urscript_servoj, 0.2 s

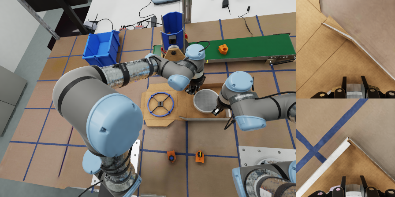R joints 103 -97 143 -139 -90 147, 296 -171 50, 4 4 -100, -73 69 0, 24. L joints -122 -115 -105 -51 87 282, 407 -55 52, -5 -4 -100, 73 -68 -1, 25. Camera -2 2 859, 40 24 -89, 9 -97 -22
servoj([1.7904, -1.6991, 2.5012, -2.4274, -1.5664, 2.5688]) # right
rq_move(185) # right
servoj([-2.1320, -2.0044, -1.8413, -0.8920, 1.5228, 4.9147]) # left
rq_move(183) # left

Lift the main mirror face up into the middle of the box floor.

servoj([1.7902, -1.6636, 2.5158, -2.4920, -1.5587, 2.5661]) # right
servoj([-2.1316, -2.0252, -1.8519, -0.8629, 1.5129, 4.9181]) # left
rq_move(184) # left
